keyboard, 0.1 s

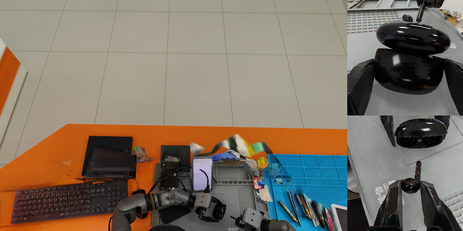R 228 1004 101, -63 75 22, 40 8 91, 17. L 160 1037 141, 91 31 -27, -25 -9 -96, 61. Camera 1066, -1 88 47, 100 1 0

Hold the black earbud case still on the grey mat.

R> a2 r1 w1 q1 x15 L> x11
